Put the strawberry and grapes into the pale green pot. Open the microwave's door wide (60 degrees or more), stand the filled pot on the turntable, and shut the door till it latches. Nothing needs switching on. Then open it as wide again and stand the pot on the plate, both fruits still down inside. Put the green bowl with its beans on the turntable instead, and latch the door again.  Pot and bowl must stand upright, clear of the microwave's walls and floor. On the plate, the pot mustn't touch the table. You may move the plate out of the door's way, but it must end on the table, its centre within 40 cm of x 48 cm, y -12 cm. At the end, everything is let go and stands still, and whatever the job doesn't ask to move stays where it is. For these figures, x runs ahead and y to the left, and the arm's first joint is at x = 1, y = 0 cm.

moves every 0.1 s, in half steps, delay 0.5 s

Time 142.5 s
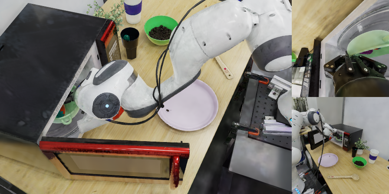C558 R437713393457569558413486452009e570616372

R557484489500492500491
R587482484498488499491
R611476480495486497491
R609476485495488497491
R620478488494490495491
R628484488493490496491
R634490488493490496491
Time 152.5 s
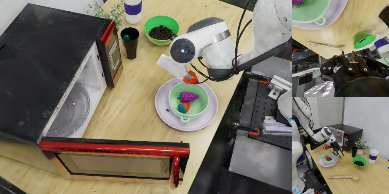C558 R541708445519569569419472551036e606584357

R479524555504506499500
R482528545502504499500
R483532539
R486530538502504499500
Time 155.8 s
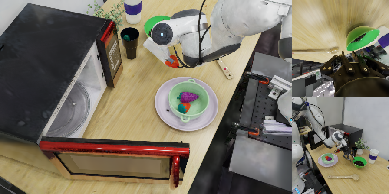C558 R534719469524568569425468558036e583599363

R495522516
R495512510
R495504504
R494502502
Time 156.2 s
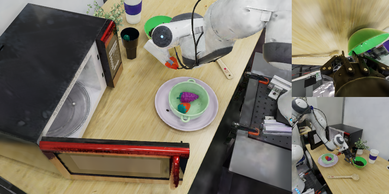C558 R535728475524569569425468558036e578605366

R496500501
R498500501501502502464
R499502502501502502464
R501502502501502502467
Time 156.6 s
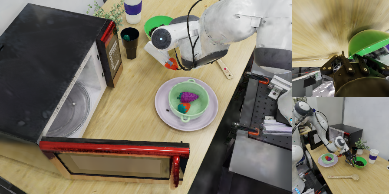C558 R535731477524568569425468557036e575609366

R500502500501502502476
R500500500501502502486
R500500500500500500495
R500500500500500500495
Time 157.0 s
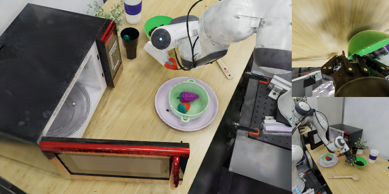C558 R534731477524568569425468557024e575609366

R500500500500500500495
hold
hold
hold
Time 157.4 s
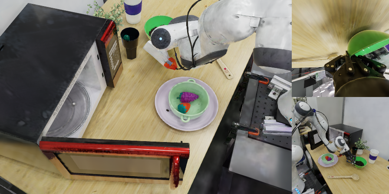C558 R534731477524568569425467558005e575609367

hold
R499492498
R499486498
R499464498
R499444496
R501426496
R504412493
R509420487
R514432483
R518454482496498495495
R523470485496498495495
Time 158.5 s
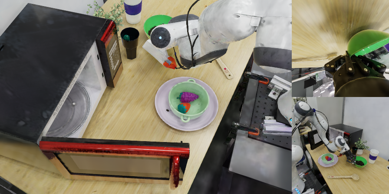C558 R533729478523568570426466558005e575608367

R523478487496498493495
R523482487498500492495
R521480487498500494495
R519480488498498494495
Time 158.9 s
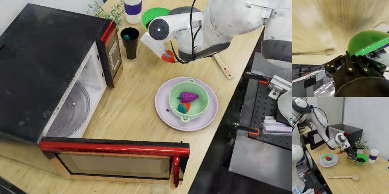C558 R531720478523568570426465558005e579603366

R515482489
R512488490
R506494494
R504498499
